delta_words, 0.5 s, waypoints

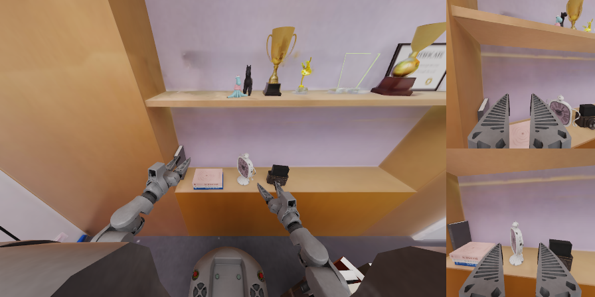R 246 564 478, -13 13 98, 99 0 13, 90. L -214 417 527, 27 3 96, 96 0 -27, 54. Base. Camera 859, 0 55 83, 100 1 0

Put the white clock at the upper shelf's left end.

R tipaway 0 close 1 L right 1 down 1 tipaway 0 open 2 B523492519
